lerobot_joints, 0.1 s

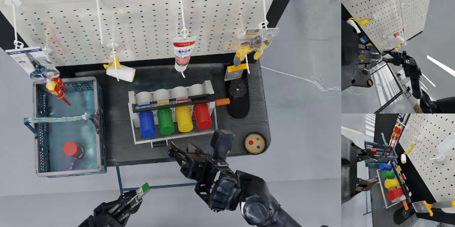R joints -23 -29 33 -114 -106 30 -60, 482 -28 298, 61 44 -66, -1 -83 -56, 55. L joints 18 15 -4 -90 -8 -54 -32, 353 101 273, 57 -79 25, -58 -59 -56, 14. Camera 280 4 1603, 22 -1 -97, -4 -100 0
{"right_j1.pos": -23.1, "right_j2.pos": -28.9, "right_j3.pos": 33.2, "right_j4.pos": -114.2, "right_j5.pos": -106.1, "right_j6.pos": 30.3, "right_j7.pos": -60.5, "right_grip.pos": 52, "left_j1.pos": 18.4, "left_j2.pos": 15.4, "left_j3.pos": -3.8, "left_j4.pos": -90.2, "left_j5.pos": -8.3, "left_j6.pos": -54.1, "left_j7.pos": -31.8, "left_grip.pos": 13}

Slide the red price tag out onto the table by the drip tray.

{"right_j1.pos": -27.2, "right_j2.pos": -28.2, "right_j3.pos": 36.7, "right_j4.pos": -111.2, "right_j5.pos": -98.4, "right_j6.pos": 32.2, "right_j7.pos": -59.6, "right_grip.pos": 53, "left_j1.pos": 14.7, "left_j2.pos": 9.7, "left_j3.pos": 9.0, "left_j4.pos": -87.7, "left_j5.pos": -42.8, "left_j6.pos": -69.5, "left_j7.pos": -12.1, "left_grip.pos": 0}
